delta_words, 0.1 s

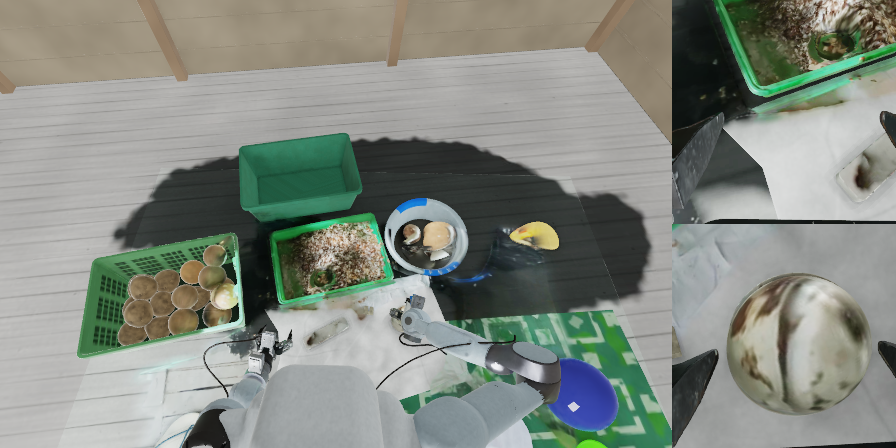R 287 1366 313, 9 95 29, 95 0 -32, 101. L -220 1243 243, 15 60 78, 98 -2 -17, 97. Camera 1469, 0 88 48, 100 0 0

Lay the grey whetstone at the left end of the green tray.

R right 2 up 34 away 3 tipaway 0 open 1 L right 19 down 10 away 2 tipnear 8 cw 1 tipleft 2 close 13
